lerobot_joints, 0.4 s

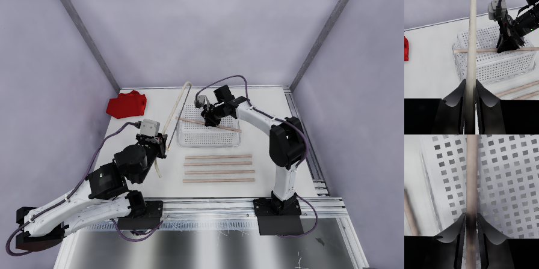R joints 30 114 91 -32 -29 -36, 391 -2 124, 20 68 -71, 97 -26 2, 14. L joints -62 38 48 -25 -45 -9, 207 159 316, 94 -29 -18, -29 -96 0, 11. Camera -114 14 860, 51 1 -86, -1 -100 -2
{"right_j1.pos": 30.1, "right_j2.pos": 114.0, "right_j3.pos": 90.7, "right_j4.pos": -31.8, "right_j5.pos": -28.8, "right_j6.pos": -36.3, "right_grip.pos": 16, "left_j1.pos": -62.1, "left_j2.pos": 38.0, "left_j3.pos": 48.5, "left_j4.pos": -24.7, "left_j5.pos": -44.7, "left_j6.pos": -8.9, "left_grip.pos": 13}

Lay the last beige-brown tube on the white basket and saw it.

{"right_j1.pos": 30.2, "right_j2.pos": 114.2, "right_j3.pos": 91.3, "right_j4.pos": -33.6, "right_j5.pos": -29.0, "right_j6.pos": -35.9, "right_grip.pos": 0, "left_j1.pos": -62.1, "left_j2.pos": 38.0, "left_j3.pos": 48.5, "left_j4.pos": -24.7, "left_j5.pos": -44.7, "left_j6.pos": -8.9, "left_grip.pos": 0}
